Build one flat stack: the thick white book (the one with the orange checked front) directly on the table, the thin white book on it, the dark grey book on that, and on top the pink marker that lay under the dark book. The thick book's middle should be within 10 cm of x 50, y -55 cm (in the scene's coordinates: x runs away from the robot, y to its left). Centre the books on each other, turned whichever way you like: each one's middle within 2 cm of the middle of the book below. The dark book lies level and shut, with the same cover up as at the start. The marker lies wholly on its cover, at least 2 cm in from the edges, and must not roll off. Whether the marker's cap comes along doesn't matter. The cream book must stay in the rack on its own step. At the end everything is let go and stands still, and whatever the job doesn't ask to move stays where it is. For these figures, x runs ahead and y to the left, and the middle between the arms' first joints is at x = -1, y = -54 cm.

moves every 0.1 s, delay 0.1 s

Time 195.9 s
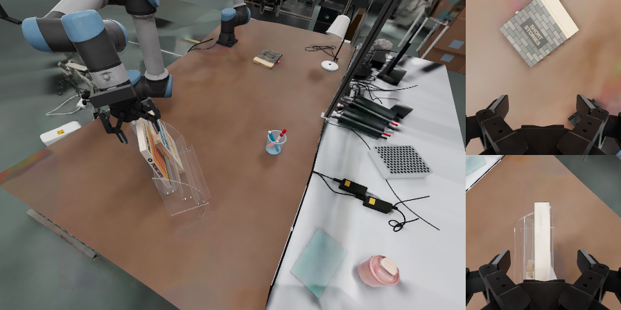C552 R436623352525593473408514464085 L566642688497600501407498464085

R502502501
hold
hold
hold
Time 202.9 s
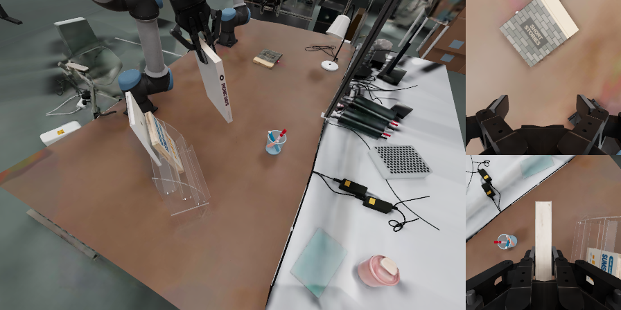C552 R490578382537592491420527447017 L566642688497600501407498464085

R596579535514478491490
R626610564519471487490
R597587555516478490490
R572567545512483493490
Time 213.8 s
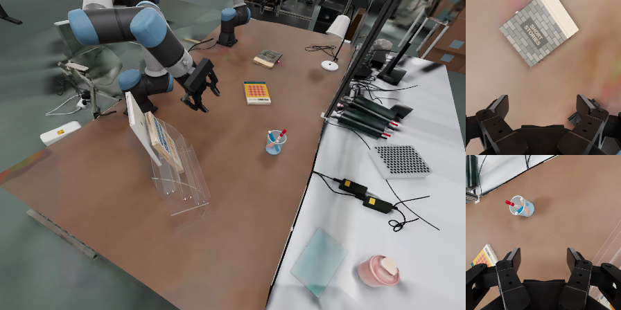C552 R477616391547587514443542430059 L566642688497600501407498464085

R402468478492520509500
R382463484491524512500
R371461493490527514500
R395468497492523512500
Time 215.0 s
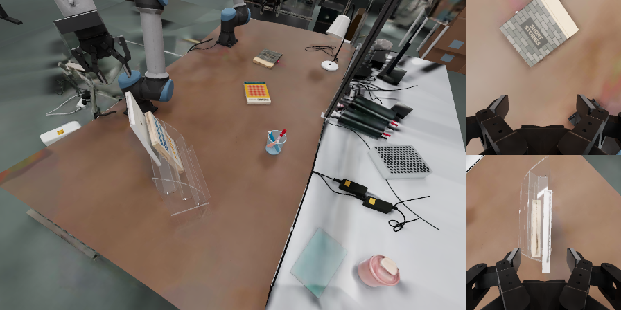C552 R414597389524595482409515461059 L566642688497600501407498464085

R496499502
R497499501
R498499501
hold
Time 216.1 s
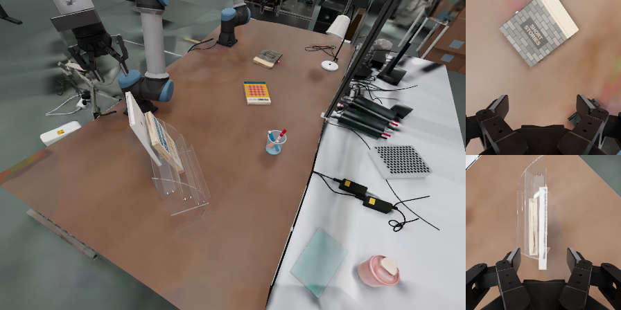C552 R413597389523596481408515462059 L566642688497600501407498464085

R519565473495501498500
R524579472494502497500
R526582476494502497500
R523570483495501497500
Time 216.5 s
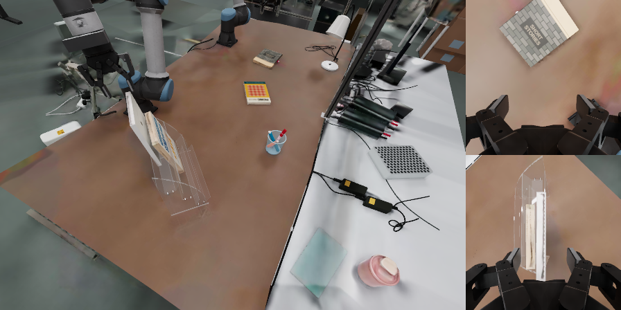C552 R417612382524594477408514463059 L566642688497600501407498464085

R517550490496501498500
R511532495
R507518498
R504510499
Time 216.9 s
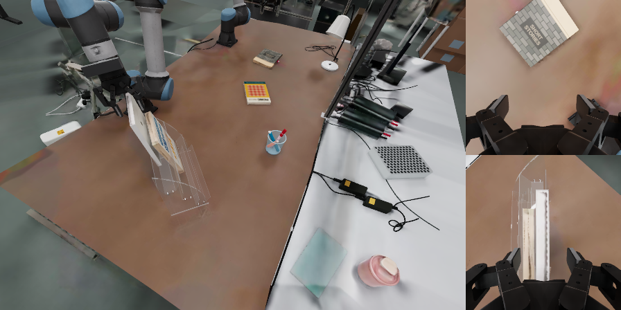C552 R420623380525593473408514463059 L566642688497600501407498464085

R503506500
R502503500
R502502500
hold
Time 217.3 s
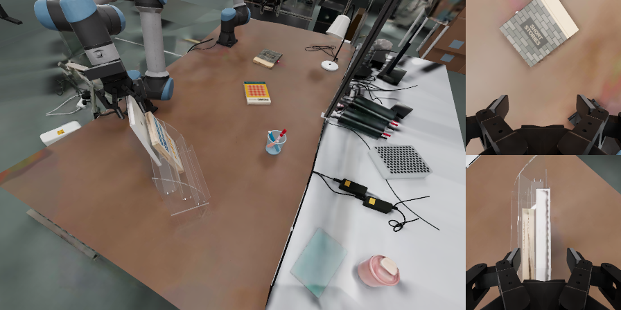C552 R421624380525593473408514463059 L566642688497600501407498464085

hold
hold
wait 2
R500500500500500500460
R500500500500500500460
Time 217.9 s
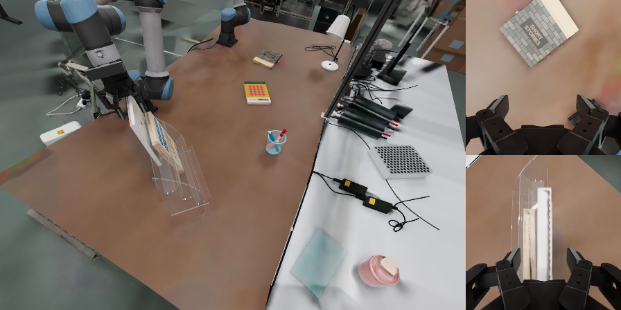C552 R421624380525593473408514463059 L566642688497600501407498464085

R500500500500500500460
hold
R500500500500500500460
R500500500500500500469
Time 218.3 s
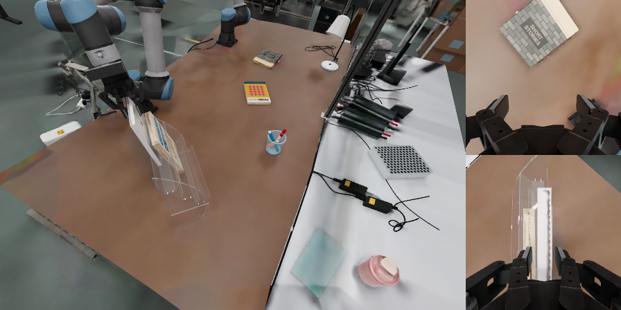C552 R421624380525593473408514463020 L566642688497600501407498464085

R500500500500500500481
R500500500500500500481
R500500500500500500485
R500500500500500500485
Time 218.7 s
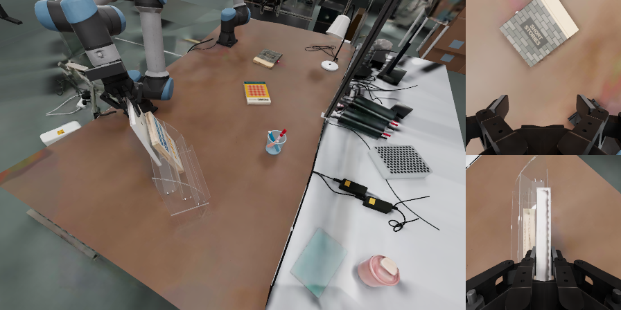C552 R421624380525593473408514463015 L566642688497600501407498464085

R500500500500500500485
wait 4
R498488499
R496477499
R493455497
R491436496
R489420495
R487410494
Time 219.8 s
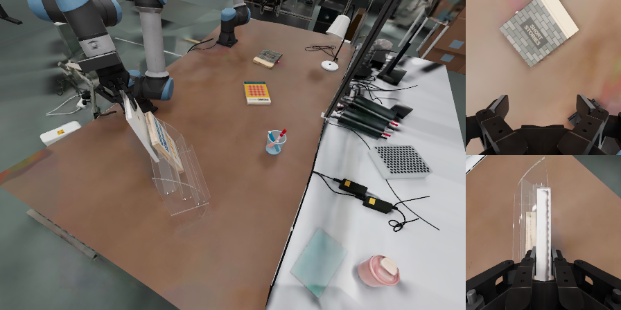C552 R420614379525593474408515463015 L566642688497600501407498464085

R490428496
R497428499
R504427502
R524429509
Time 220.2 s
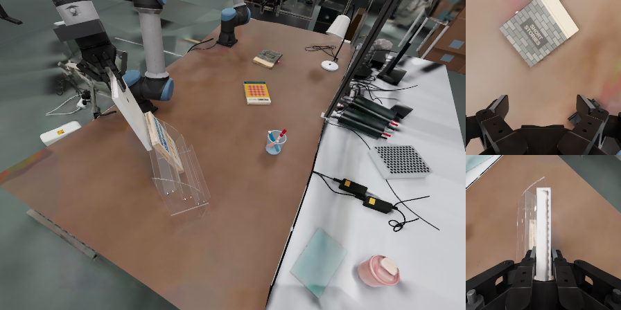C552 R418595378525593474408515463015 L566642688497600501407498464085

R541431516
R556436523
R548452520
R553455522
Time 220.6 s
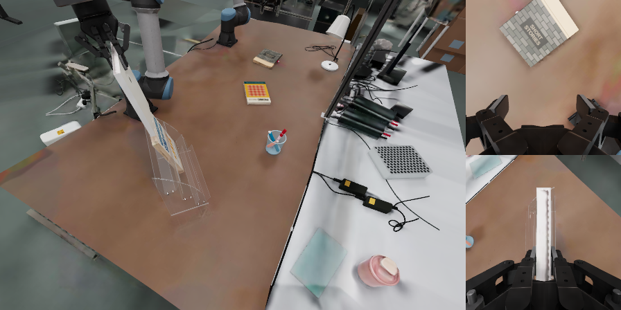C552 R428580382526593474408515463015 L566642688497600501407498464085

R554457522
R558455523
R545464519
R532475513
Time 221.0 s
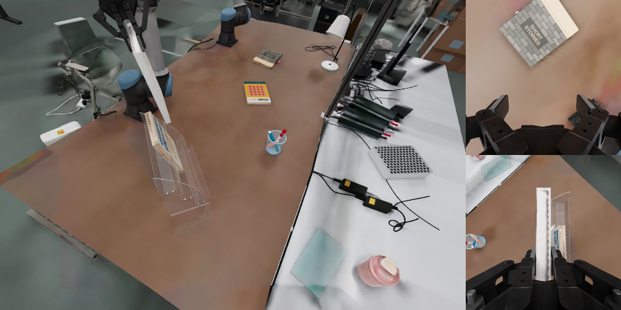C552 R441570387525593474408515463015 L566642688497600501407498464085

R518485508
R509492504
R504495502
R501497501
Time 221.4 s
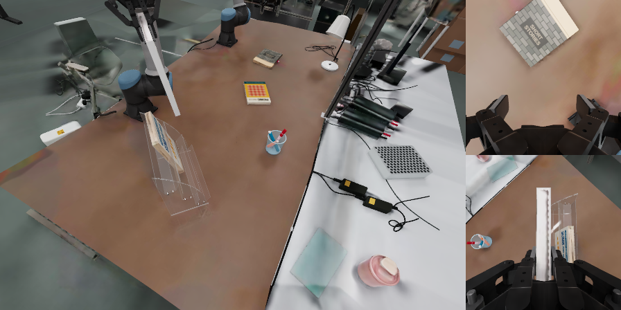C552 R445566389525593473408515463015 L566642688497600501407498464085

R500498500
hold
hold
hold
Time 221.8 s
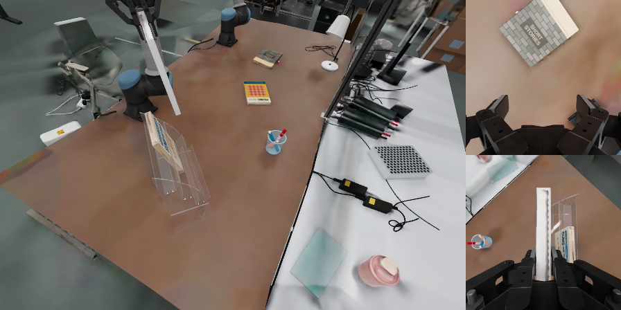C552 R445566389525593473408514463015 L566642688497600501407498464085

hold
R507505498501498499490
R527517494503494497490
R560537490507487493490
R601562491511478488490
R591556493510481490490
R622578504514474486490
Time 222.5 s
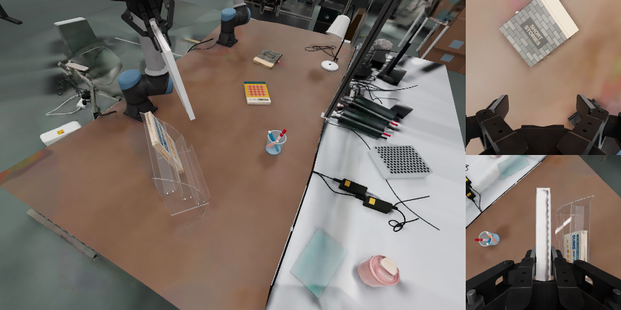C552 R460575387534592482414522454015 L566642688497600501407498464085

R595562507511480490490
R627586525515474486490
R600568524512479489490
R633595550518472485490
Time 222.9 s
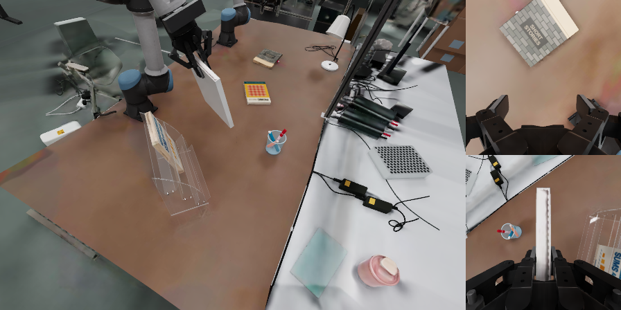C552 R487592389545589499427536442015 L566642688497600501407498464085

R603576544514478489490
R578558536511484491490
R601582566516478489490
R579565555513483491490
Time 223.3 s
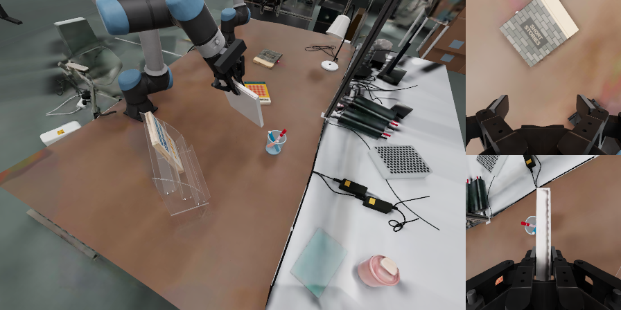C552 R510609399551584517442549435015 L566642688497600501407498464085

R610600599520474487490
R587581584517479490490
R564562567513484492490
R576584604519479490490
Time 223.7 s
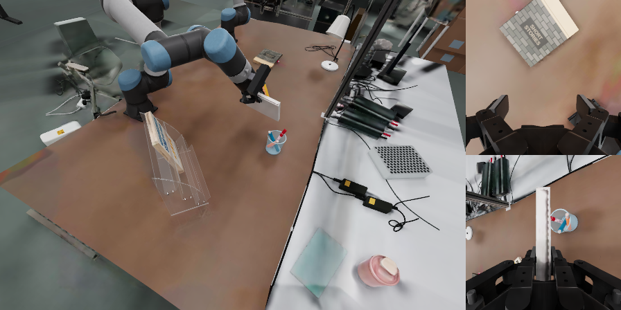C552 R533629418553576538459562433015 L566642688497600501407498464085

R557566584515483493490
R571597635522476490490
R553578611518481492490
R538559587514486494490
